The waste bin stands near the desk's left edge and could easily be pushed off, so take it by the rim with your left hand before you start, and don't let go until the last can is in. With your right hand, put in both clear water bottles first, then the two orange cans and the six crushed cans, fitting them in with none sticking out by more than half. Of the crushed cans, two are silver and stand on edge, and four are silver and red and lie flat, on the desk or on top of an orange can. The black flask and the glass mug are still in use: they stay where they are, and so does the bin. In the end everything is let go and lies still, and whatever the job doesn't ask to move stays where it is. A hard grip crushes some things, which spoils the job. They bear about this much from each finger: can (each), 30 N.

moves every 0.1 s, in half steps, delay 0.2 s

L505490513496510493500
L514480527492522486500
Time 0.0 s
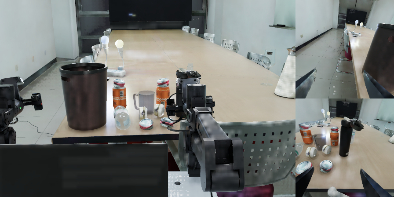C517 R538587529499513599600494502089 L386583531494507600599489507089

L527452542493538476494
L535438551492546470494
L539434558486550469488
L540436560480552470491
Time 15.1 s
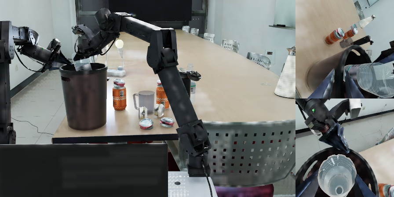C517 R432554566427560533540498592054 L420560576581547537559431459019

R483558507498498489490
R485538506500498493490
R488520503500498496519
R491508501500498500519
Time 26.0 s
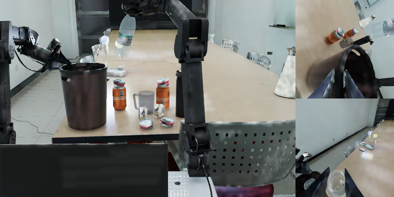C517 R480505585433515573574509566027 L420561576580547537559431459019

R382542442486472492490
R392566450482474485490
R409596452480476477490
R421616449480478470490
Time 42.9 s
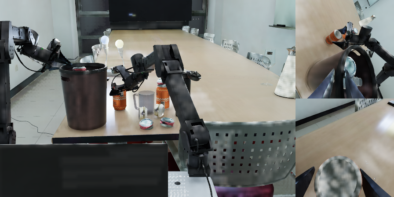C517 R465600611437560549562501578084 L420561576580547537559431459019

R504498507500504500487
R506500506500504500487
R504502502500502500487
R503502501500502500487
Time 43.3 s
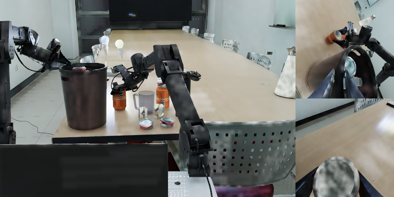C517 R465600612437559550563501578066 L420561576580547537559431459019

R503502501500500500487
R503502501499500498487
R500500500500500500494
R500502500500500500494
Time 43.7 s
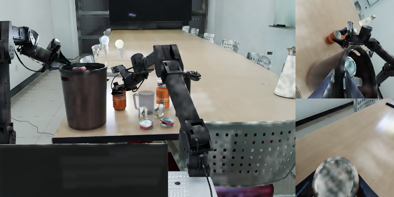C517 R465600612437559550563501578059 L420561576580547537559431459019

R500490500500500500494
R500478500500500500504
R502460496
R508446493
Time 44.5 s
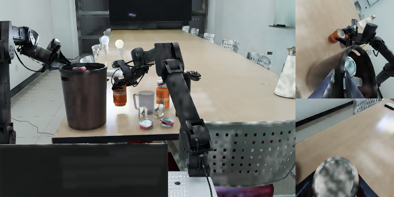C517 R466593611438560550563501577059 L420561576580547537559431459019

R499486498
R498486497
R499486498
R499486498
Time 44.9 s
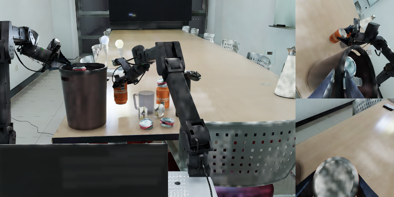C517 R467591611438560550564501577059 L420561576580547537559431459019

R499488498
R499492498
R497496499
hold
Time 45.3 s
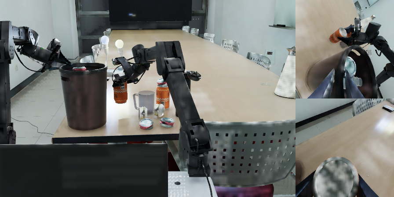C517 R467590611438560550563501577059 L420561576580547537559431459019

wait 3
R498468492503500505500
R495438484506502510500
R491398477510502517500
R487380475512504523500
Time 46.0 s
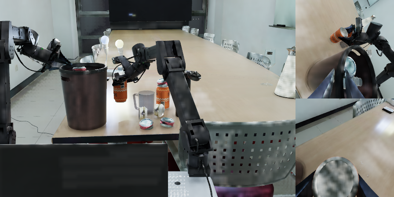C517 R467587610437558551563501578059 L420561576580547537559431459019

R481372465510502524500
R477368458507502524500
R479366452503502521500
R483364452502502520500
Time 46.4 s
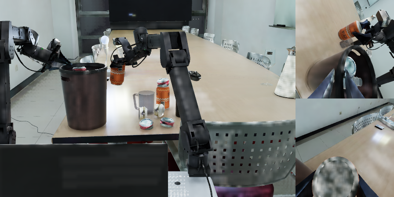C517 R465563605431545556564503577059 L420561576580547537559431459019

R483384447499502514500
R481404444495500512500
R467440436490500506500
R456464430487502501500
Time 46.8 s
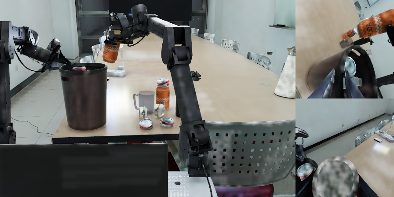C517 R461536595425534557563507577059 L420561576580547537559431459019

R430494418485502498500
R415512411484502496500
R405532414483502494500
R407548422482504492500
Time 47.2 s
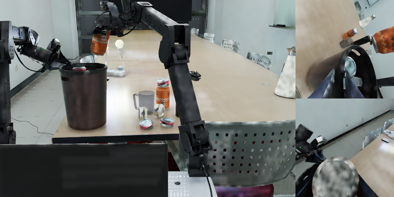C517 R449527579424536554561513578059 L420561576580547537559431459019

R425566444485506490500
R443572462487506489500
R463590485486506485500
R477606500487506482500
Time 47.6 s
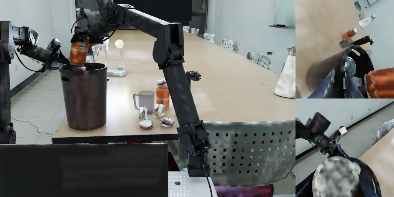C517 R432536562425546547560518578059 L420561576580547537559431459019

R488616507487506478500
R494608510486506476500
R497578506490504483500
R500560504492502486500
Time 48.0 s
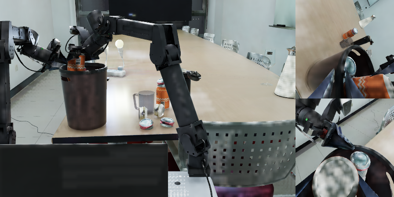C517 R428554560431558544563517576059 L420561576580547537559431459019

R500536504498502492519
R500524504499502494519
R499516505500504496511
R499514505
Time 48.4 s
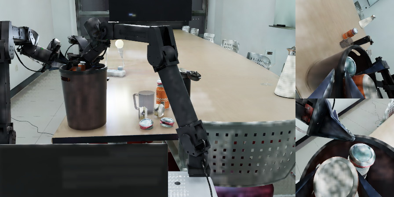C517 R428561560435564542564516575070 L420561576580547537559431459019

R499514505
R501514506
R500510504
R499506503
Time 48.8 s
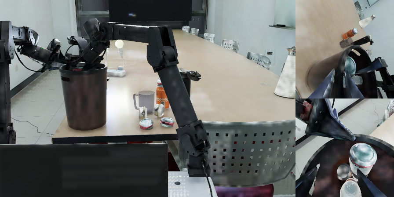C517 R428562560436564542565516575076 L420561576580547537559431459019

R501506502
hold
hold
R513470495502500503500
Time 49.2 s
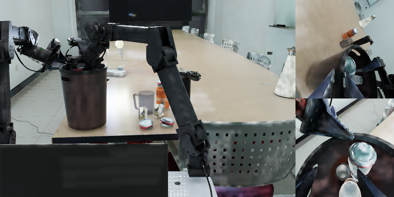C517 R428563561437565542565515574076 L420561576580547537559431459019

R526440489503502505500
R548432499508512505500
R563436516510522506500
R588464546509538499500
R602482565509550495500
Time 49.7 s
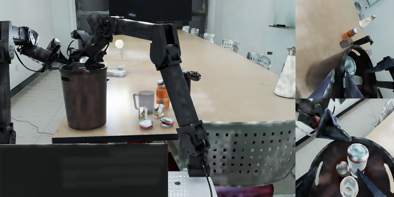C517 R433554559437562546568515572076 L420561576580547537559431459019

R618494577508560493500
R627498581508564493500
R629508580508566493500
R627516578506566494500
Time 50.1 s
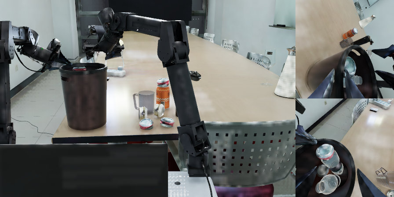C517 R453552572458562567588508548076 L420561576580547537559431459019

R623528571506566494507
R620542566506566494507
R615560560504568495505
R610566556506568494500
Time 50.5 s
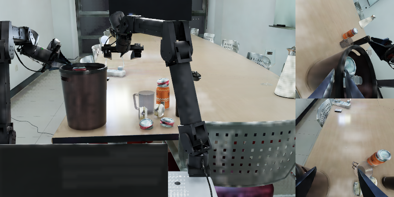C517 R477556586492560580600502508081 L420561576580547537559431459019

R607566551507568496500
R604568546507566496500
R593560540507558496500
R583552534507552496500
